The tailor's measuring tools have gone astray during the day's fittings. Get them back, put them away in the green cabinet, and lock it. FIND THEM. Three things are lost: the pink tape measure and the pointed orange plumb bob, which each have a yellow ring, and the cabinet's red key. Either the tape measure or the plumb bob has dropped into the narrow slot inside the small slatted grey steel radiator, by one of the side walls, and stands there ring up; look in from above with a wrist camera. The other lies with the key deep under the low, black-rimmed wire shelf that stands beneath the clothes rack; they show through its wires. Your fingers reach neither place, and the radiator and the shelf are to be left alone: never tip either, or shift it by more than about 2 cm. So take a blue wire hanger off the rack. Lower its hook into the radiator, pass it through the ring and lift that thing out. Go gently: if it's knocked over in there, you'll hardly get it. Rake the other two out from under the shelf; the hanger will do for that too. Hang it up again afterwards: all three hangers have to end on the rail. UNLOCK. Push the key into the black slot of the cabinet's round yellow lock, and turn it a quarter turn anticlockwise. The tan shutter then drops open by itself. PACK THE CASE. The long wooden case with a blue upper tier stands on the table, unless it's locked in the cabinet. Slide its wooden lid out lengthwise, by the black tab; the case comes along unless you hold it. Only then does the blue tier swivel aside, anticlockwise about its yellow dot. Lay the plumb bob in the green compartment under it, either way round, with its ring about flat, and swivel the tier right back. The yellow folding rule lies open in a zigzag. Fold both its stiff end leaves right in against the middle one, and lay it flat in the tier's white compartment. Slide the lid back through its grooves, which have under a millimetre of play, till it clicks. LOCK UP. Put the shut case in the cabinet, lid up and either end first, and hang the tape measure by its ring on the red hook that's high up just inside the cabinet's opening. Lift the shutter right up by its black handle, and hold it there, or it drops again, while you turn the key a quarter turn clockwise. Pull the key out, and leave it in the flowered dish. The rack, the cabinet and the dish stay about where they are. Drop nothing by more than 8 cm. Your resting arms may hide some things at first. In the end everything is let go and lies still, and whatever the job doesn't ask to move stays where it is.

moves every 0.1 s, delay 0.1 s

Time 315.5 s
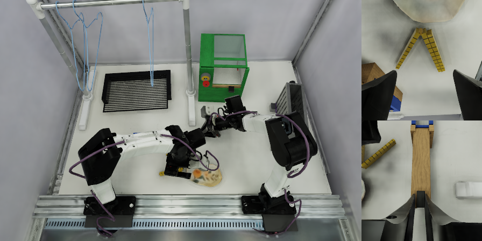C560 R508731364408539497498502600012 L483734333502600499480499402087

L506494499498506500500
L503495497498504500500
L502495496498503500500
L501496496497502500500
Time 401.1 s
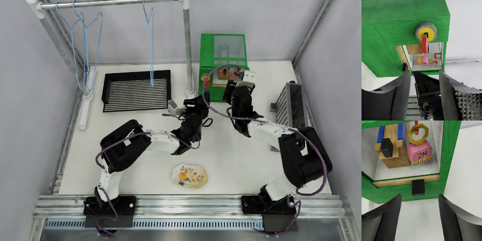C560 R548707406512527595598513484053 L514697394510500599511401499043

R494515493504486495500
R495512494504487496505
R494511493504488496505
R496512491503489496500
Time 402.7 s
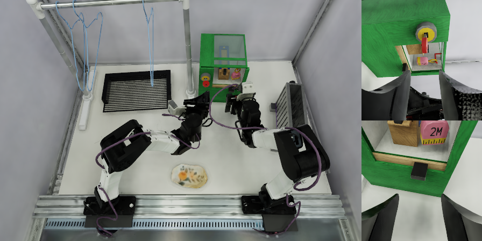C560 R548716402490520597599500510061 L514697394510500599511401499043

hold
hold
hold
hold
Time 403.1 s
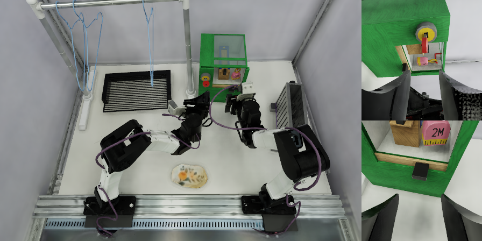C560 R548716402489519598599500511061 L514697394510500599511401499043

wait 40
R498502509499499499500 L503502508499501501500
R496505517498498499500 L507503515498503502500
R495504522 L507502522499503501500
R496500523 L508497528
R498496515 L505492523
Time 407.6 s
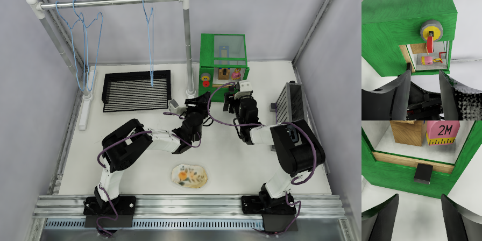C560 R546719405488523597599500512061 L516700396512502599514401501043

R500495514 L505490520
R501496514 L505489517
R502496513 L506490515
R502495513 L504491516
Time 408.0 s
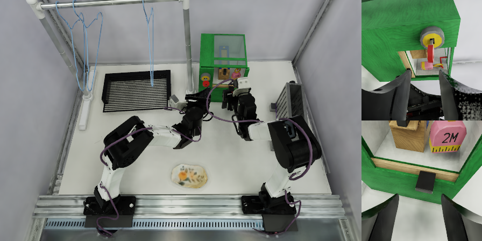C560 R545719409487523597599500513061 L516700401512503599514401501043

R502493512 L503492516
R501492512 L504491515
R502493510 L503490516501500498500
R502495506 L503490516
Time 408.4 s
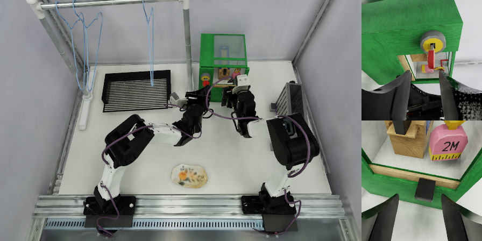C560 R545719411487522597599500513061 L516700404512503599514401501043

R503496504 L503490516502499497500
R502496504 L503490514502500497500
R503495504 L501491511502500497500
R503495504 L501489509502500497500
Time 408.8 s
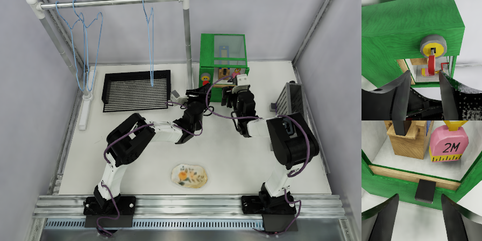C560 R545719412487523597599500513061 L517700407512503599514401501043

R502495504 L501487508502500497495
R501496503 L501487507502500497495
R500498501 L501487507502500497495
L501487507502500497500
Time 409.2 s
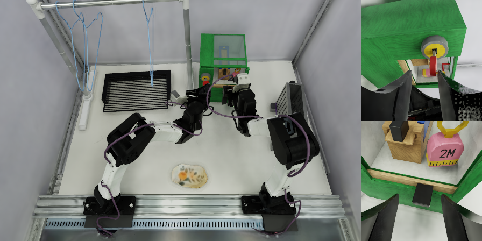C560 R545717413487522597599500513061 L517700407512503599514401501039

L501488506502500497500
L501493504
L501498501
hold
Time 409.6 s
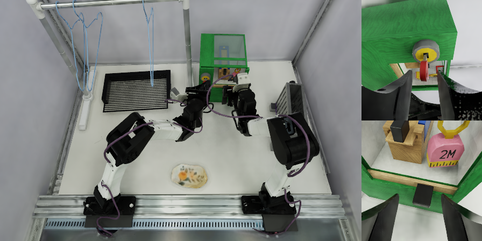C560 R545717413487522597599500513061 L517697409511501599512401500038

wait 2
R501501500500501500500 L498501501
L496501502500499500500
L496500502
L497501501
L498500500
